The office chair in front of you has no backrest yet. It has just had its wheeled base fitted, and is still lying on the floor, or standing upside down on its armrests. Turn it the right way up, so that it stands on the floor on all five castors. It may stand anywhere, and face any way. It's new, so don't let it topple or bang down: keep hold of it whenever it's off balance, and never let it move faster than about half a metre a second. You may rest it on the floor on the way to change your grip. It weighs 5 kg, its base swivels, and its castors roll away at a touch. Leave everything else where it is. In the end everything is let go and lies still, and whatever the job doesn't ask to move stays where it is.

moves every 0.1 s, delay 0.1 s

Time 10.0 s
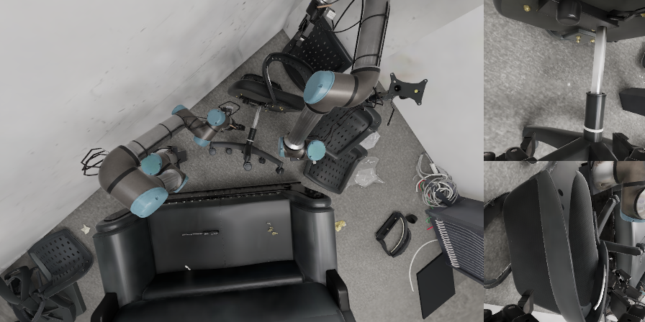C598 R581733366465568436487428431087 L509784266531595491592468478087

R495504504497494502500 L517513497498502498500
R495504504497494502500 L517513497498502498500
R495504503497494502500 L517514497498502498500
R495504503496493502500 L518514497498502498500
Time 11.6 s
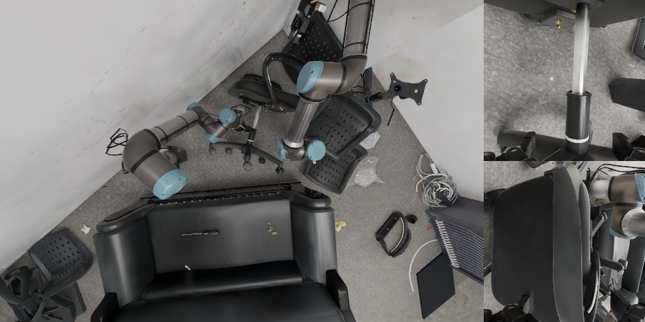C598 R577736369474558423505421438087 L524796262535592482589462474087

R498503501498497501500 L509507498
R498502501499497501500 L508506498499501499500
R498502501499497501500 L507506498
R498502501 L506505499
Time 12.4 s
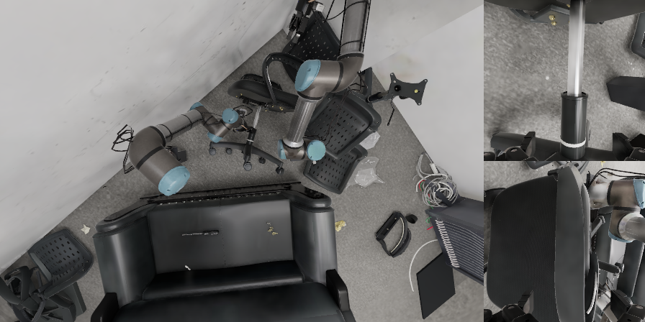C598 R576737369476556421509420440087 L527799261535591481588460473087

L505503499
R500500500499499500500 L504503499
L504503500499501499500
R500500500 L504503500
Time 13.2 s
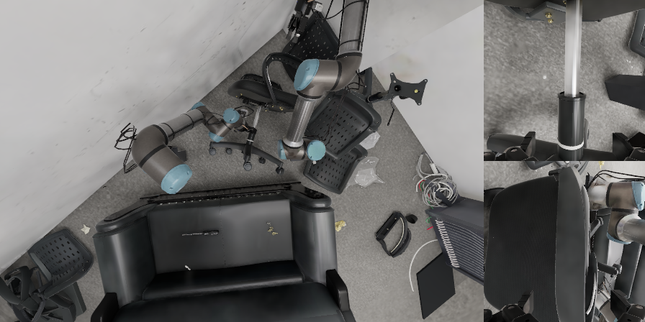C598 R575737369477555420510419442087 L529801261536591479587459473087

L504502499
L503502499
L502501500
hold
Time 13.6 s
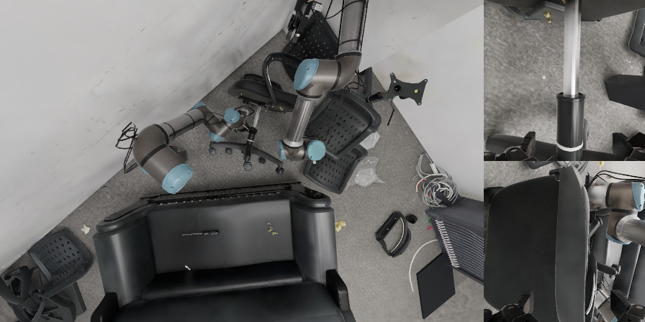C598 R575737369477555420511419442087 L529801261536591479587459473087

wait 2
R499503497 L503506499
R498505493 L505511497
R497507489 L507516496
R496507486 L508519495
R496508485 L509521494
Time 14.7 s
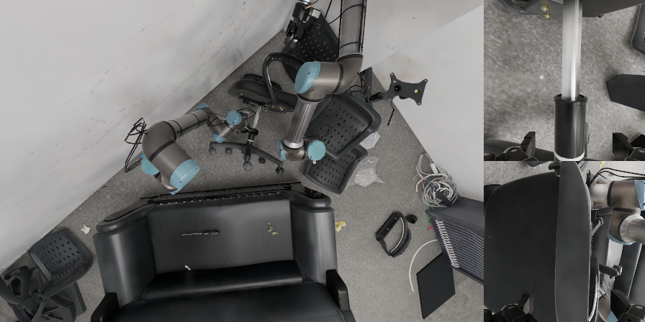C598 R574741364477554419511419442087 L533809259536591479587459473087

R496508485 L508521495
R496508485 L508521495
R496507485 L508520495
R496507486 L507519496
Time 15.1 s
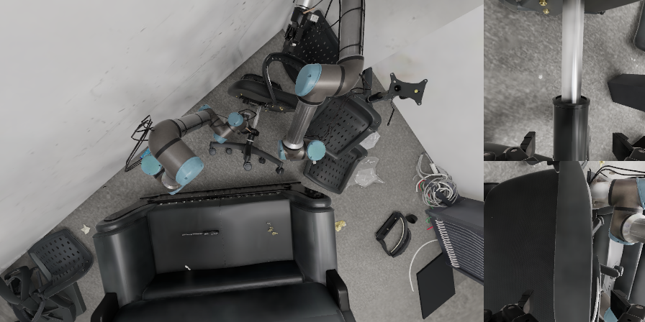C598 R573744361477554419511419442087 L535814258536591479587459473087

R496506487 L506517496
R497505490 L505514497
R497504491 L504513497
R498503492 L504512497
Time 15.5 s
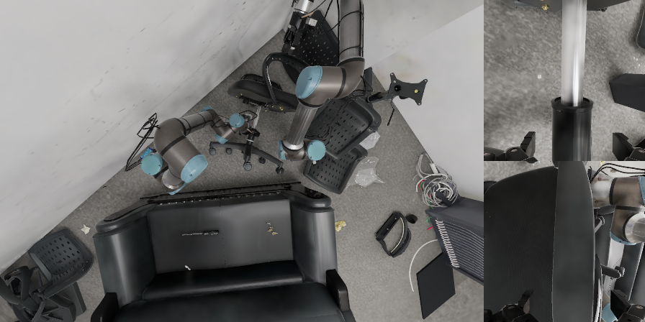C598 R572745358477554419511419442087 L536818257536591479587459473087

R498503492 L504511497
R498503493 L504510497
R498503493 L504509498
R498502494 L503509498
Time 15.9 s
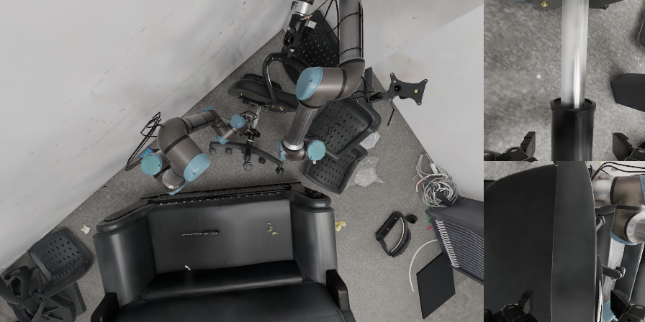C598 R572746356477554419511419442087 L538820256536591479587459473087

R498502494 L503508498
R498502494 L502507499
R499501495 L502507499
R499501495 L502506499
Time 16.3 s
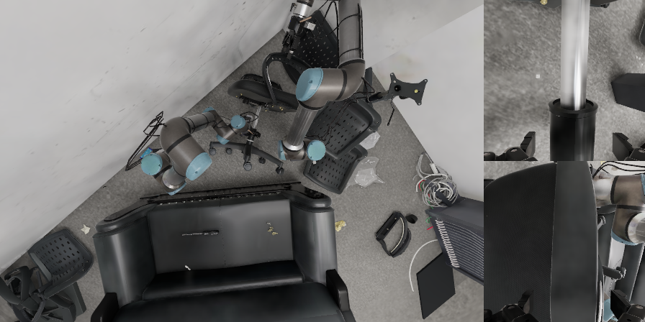C598 R571747355477554419511419442087 L538822256536591479587459473087

R499501496 L502506499
R499501496 L502505499
R499500497 L501504499
R499500497500499500481 L501504499500500500481
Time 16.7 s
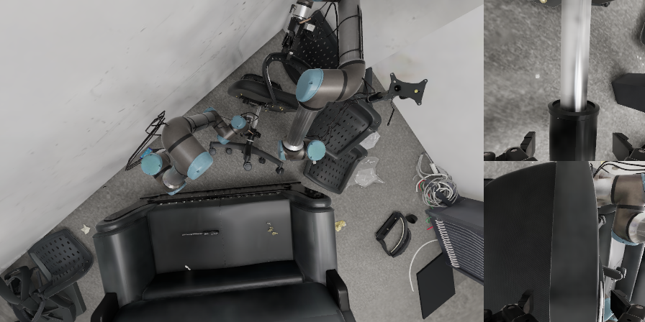C598 R571748354477554419511419442087 L539823255536591479587459473087

R499500497500499500481 L501504499500500500481
R499500497500500500481 L501504499500500500481
R500500497 L501504499
R500500497501500500493 L501504499500500500490
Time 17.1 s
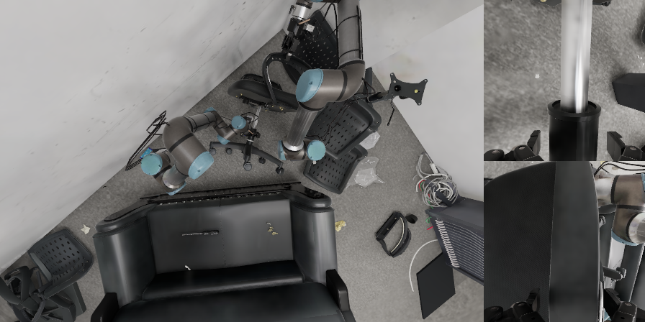C598 R571748353477554419511419443068 L539824255536591479587459473068

R500500497 L501504499
R499500497 L501504499
R499501497 L501503499
R499501497 L501503499
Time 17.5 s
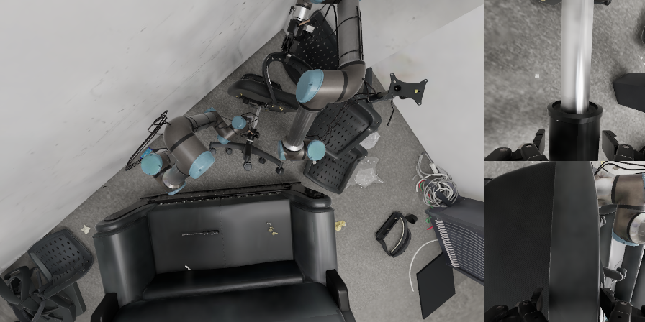C598 R571748353477555419511419442068 L539825255536591479587459473068

R499500498500500500460 L501502499500500500460
R500499499500500500460 L501502500500500500460
R500499499500500500460 L500501500500500500460
hold
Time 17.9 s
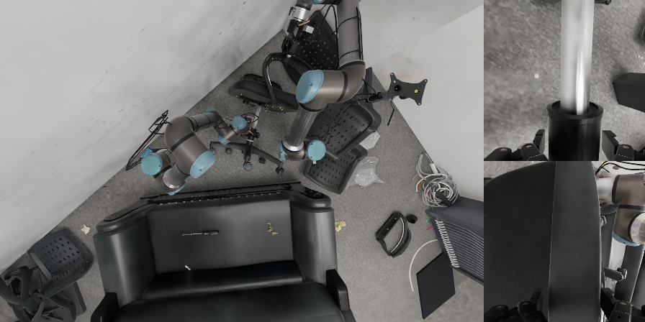C598 R571749352477555419511419442055 L540826255536591479587459473058

R500499499500500500460 L500500500500500500460
R500498499500500500460 L500500500500500500460
R500498499500500500460 L500500500500500500460
R500498499500500500460 L500500500500500500460
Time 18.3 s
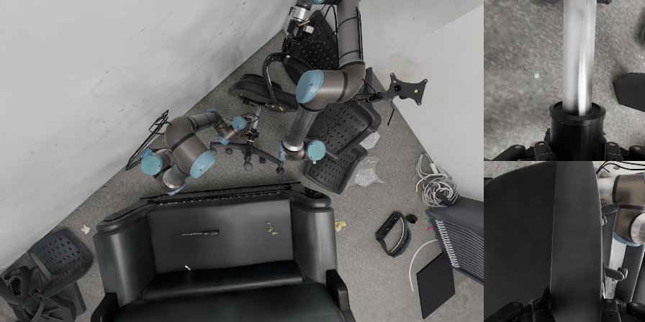C598 R571749352477555419511419442048 L540826255536591479587459473048

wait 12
R499493497501500499490 L501497500501500500490
R499488495502500499490 L501495500502500499490
R499487494 L501495500
R499483493503500499490 L501493501503501499490
R499481492503501499490 L501492502504501499490
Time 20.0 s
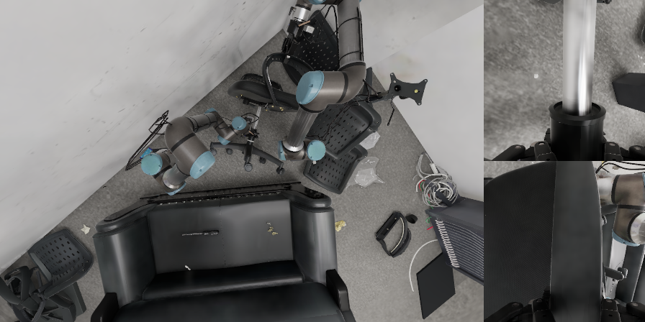C598 R570747351478556420511420441048 L540825254537591480587459472048

R499479491504501499490 L501491502504501499490
R499477491504501499490 L501490503504501499490
R499476491504501499490 L501489503504501499490
R499481493503501499490 L501490502503501499490
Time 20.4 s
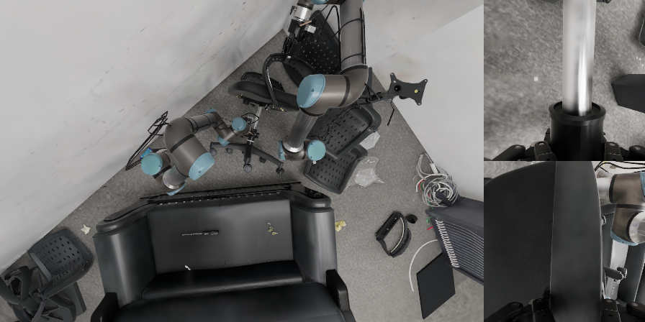C598 R570742349478558422510422439048 L540824255537591482587459471048

R500481493503501499490 L501490502504501498490
R500480492503501499490 L501489502504501498490
R500479492504502499490 L501488503504501498490
R500477491504502499490 L500488503504502498490
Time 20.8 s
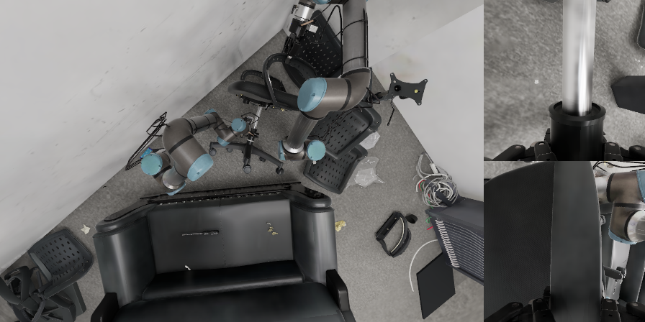C598 R570738347478560423509423437047 L540823256537592485586460469048

R500477491505502499490 L500487504504502498490
R501476491505502499490 L500487504504502498490
R501477491504502499490 L501487504504502498490
R501477492504502499490 L501487505504502498490
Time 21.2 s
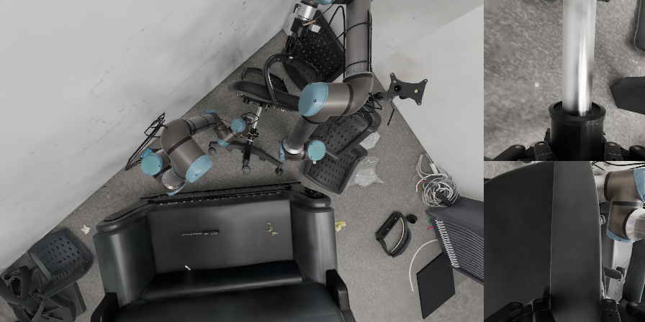C598 R570733345477563426508425434047 L539821256538592487585460467048

R501477491504502498490 L501487505504502498490
R501477491504503498490 L500487505505502498490
R502476491505503498490 L500487506505503498490
R502476490505503499490 L500487506505503497490
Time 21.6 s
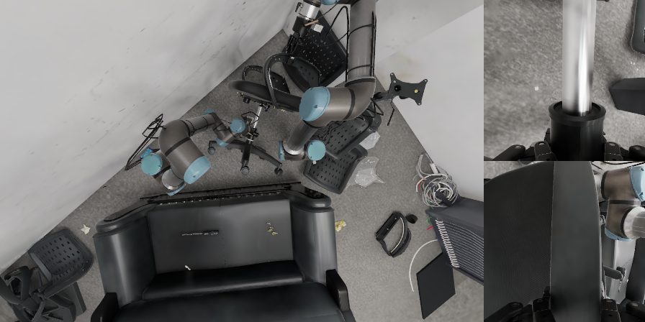C598 R570727343477565428505427432047 L539818258538592489585460464048

R502476491505503499490 L500487506505503497490
R502476491505503499490 L500487506505503497490
R501479492504502499490 L500488505504502498490
R501479492504503499490 L500488506504502498490
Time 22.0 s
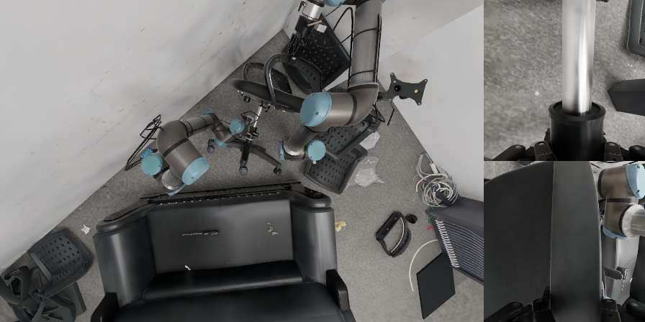C598 R570722340476568431503430429047 L538816259540591492583460461048

R501479492504503499490 L500488506504503498490
R501478491504503498490 L500488507504503498490
R501478490505503498490 L500488508504503498490
R501477490505503498490 L500488508505503498490
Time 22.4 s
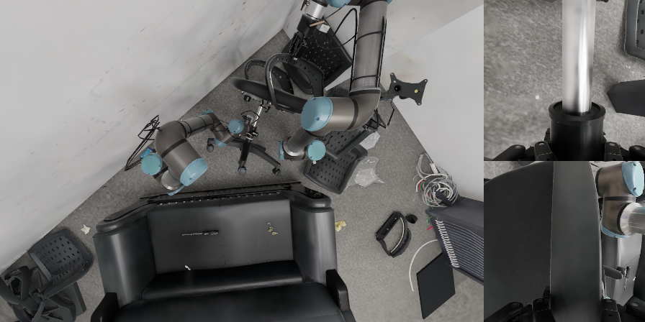C598 R571717338475571434501432427047 L538814260540591494582461458048

R502477489505504498490 L500488508505503497490
R502478490505504498490 L500488508505503497490
R502478490505504498490 L500488509505504497490
R501479490505504498490 L500489510505504497490
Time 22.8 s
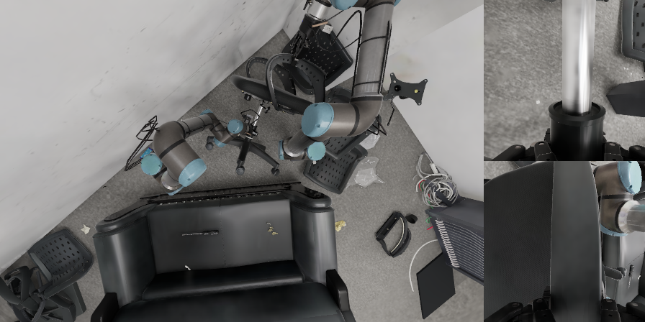C598 R571712335475573437498434424047 L538812262542591496580461454048

R501479490505504498490 L500490510505504498490
R501480490505504499490 L500490510505504498490
R500482490504503499490 L500491509505503498490
R500483491504503499490 L500491509504503498490
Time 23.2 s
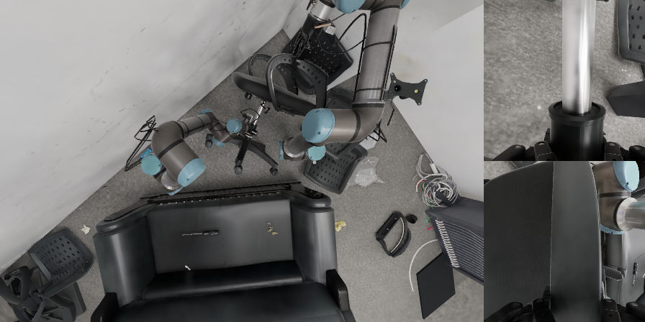C598 R571708333474576440495437422047 L537811264543590498578462451048

R500486493503503499490 L500492507504502498490
R500487494503503499490 L500492507503502498490
R500488494503503499490 L501493507503502498490
R500489494503502499490 L501493507503502498490
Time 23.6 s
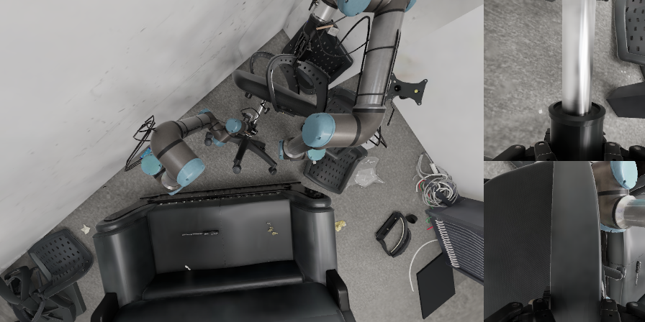C598 R571705331474578443493439421047 L537810266543590499577463448048

R500490494503502499490 L501494507503502498490
R500490495503502499490 L501494506503502498490
R500491495503502499490 L501494506503502498490
R500491496503502499490 L501494506503502498490
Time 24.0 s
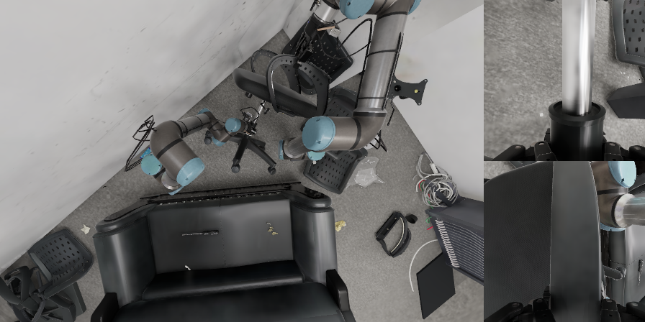C598 R571703330473579445491441420047 L537810267544590500576463446048

R500492497502502499490 L501494505503502498490
R500493497502502499490 L501494505502502498490
R500494498 L501494504502501498490
R500494498 L501495504
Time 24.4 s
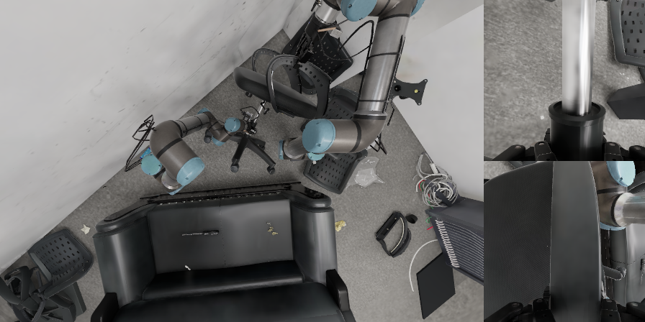C598 R571701329473580446490442419047 L537809268545589501575463445048

R500494498502501499490 L501495503
R500495498 L501495503502501498490
R500495498 L501495504
R500495498502501499490 L501495504
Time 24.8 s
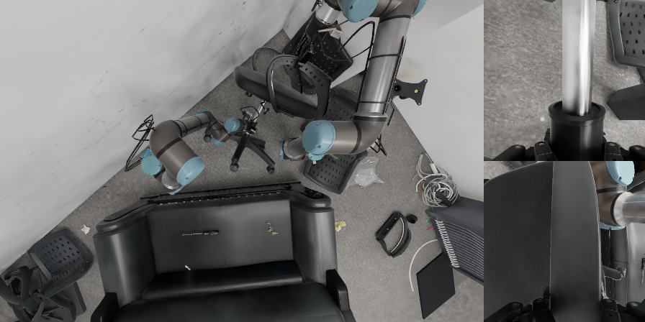C598 R571700328473581447489443419047 L537809269546589502574463444048

R500495498 L501495503
R500495498 L502495503501501499490
R500495498502501499490 L502496503
R500495498 L502496503502501499490
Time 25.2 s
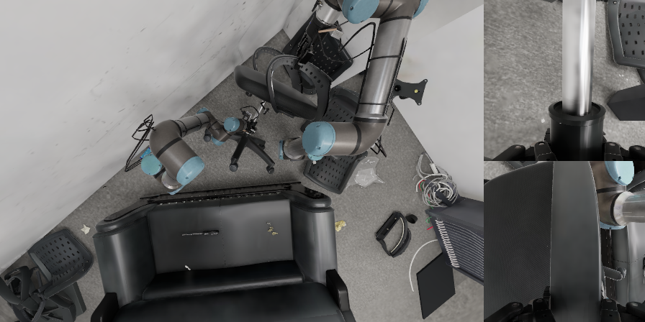C598 R571699328474581448488444418047 L537809269546589502574463443048

R500495498 L502496504
R500495498502501500490 L501496504
R500496499 L501496503
R500497499 L501496503
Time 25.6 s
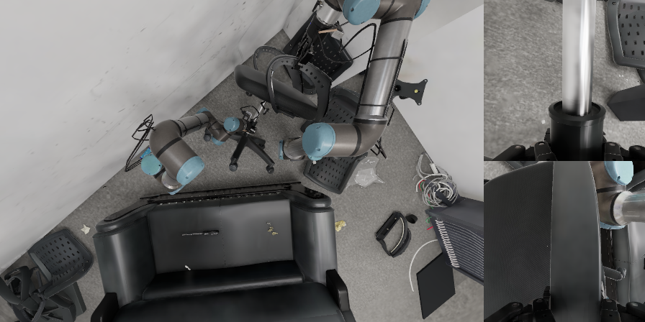C598 R571698327474582449487445418047 L537808270546589503573464442048

R500498500 L501496502
L501496502
L502496501
L502496501
L502496501
L502496501
L502497501
L502497501
L501497501
R499495497502502499490 L501497505502502498490
R498491494503503498490 L500496508503503497490
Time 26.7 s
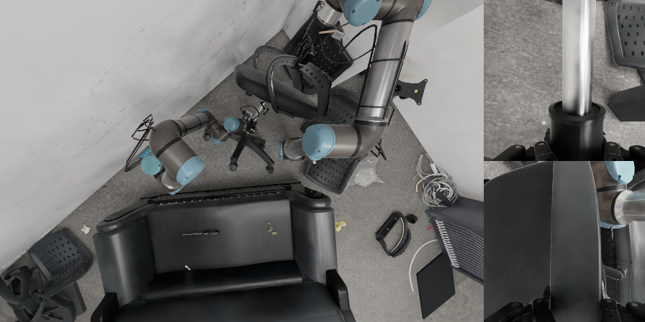C598 R571698327473582450487445417047 L537808270546589503573464442048

R497486490504504497490 L500495512505504497490
R496484488505504497490 L500495514505505496490
R495483486505504496490 L501496515506505496490
R495484486505504497490 L501496515506505496490
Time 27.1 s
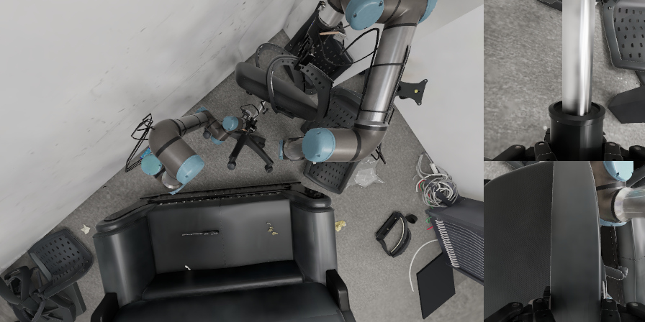C598 R570694325473585454483449416047 L537807273549587505570464438048

R494485486505504496490 L502497515506504496490
R493485485506504496490 L503497516506504496490
R492484485506504496490 L504497517507504496490
R492484485506504496490 L504496518507504496490
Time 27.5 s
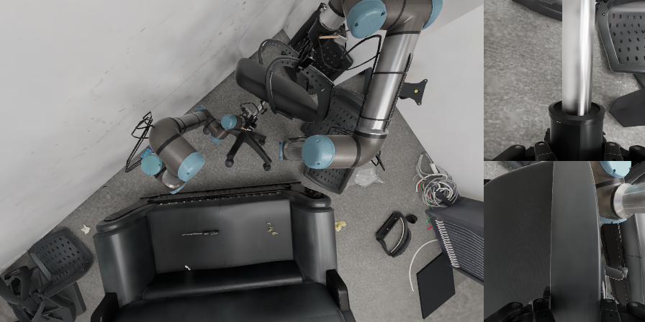C598 R568690322474588459478454414047 L537807277552585507567465434048

R493486487506503496490 L504496516506504496490
R492486487506503496490 L505497517506504496490
R491487486506503496490 L506497518506504495490
R490487486507503495490 L507497520507503495490
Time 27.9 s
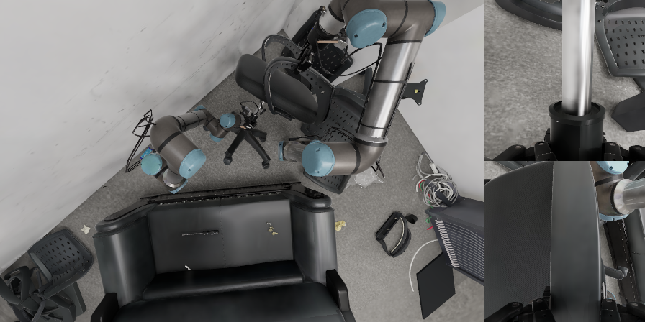C598 R567687318476591465474459412047 L538806281555583510563467430048

R489486485507503495490 L508497521508503495490
R491489487506502496490 L507498518507503495490
R490489487506502496490 L508498518507502495490
R489490486506501495490 L509498519507502495490
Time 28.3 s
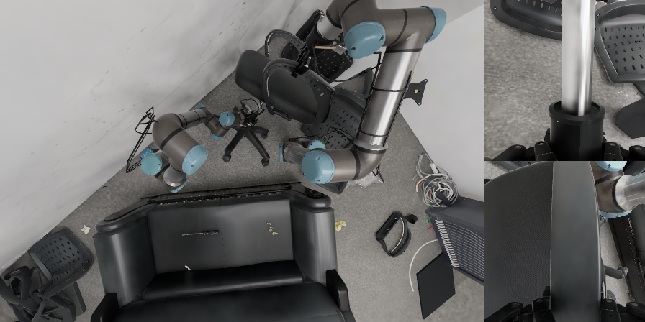C598 R564683315479593471470465411047 L539806286558580513560469427048

R488490485507501495490 L510499521508502494490
R488491485507501494490 L510499521508502494490
R487492484508500494490 L511499522508501494490
R487493484508500494490 L512500522508500494490
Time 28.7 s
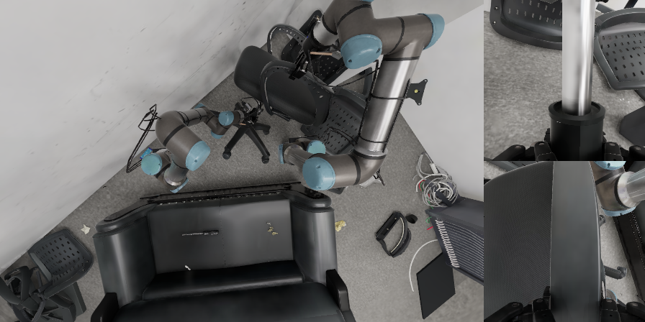C598 R561681312482596477468472409047 L541806290562577517558471424048

R486494484508500494490 L513500522508500494490
R487495485508499494490 L513500522508499494490
R487497485508499494490 L513501522509499494490
R487499484508498494490 L513501522509498494490
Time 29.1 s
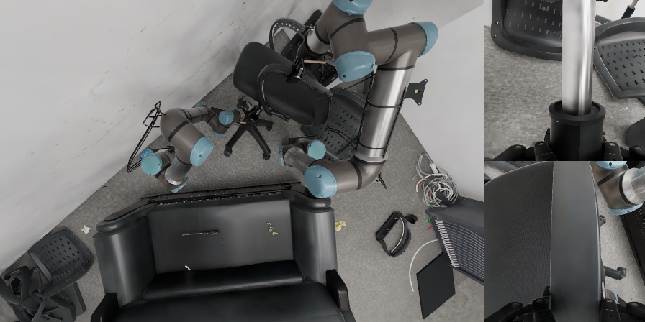C598 R558679308487598483467480408047 L544806295565573522557473422048

R487500484508498494490 L514502522509498494490
R488501484508498495490 L514502522509498494490
R488502483508497495490 L515502521509497494490
R489504482508497495490 L515503521509497494490
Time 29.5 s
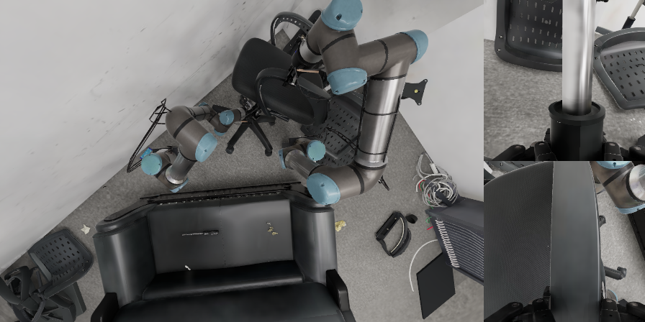C598 R555679305492599490467488406047 L547807300568568528557476421048

R489505482508496494490 L515503521509496494490
R490506482508496494490 L514504521509496494490
R490508482508496494490 L514504521509496494490
R491509481509496495490 L514505520509496494490
